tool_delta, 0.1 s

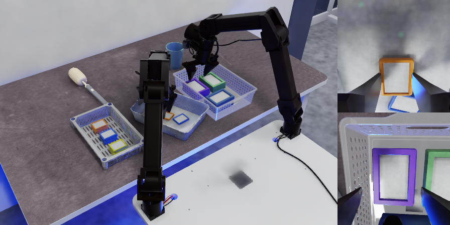R 119 866 1281, -16 99 6, 81 10 58, 76. L -11 936 1122, 11 99 -7, 52 1 86, 38. Camera 955, 0 64 77, 100 0 0

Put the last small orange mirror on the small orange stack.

R496504483499498501499 L498499471499499500492
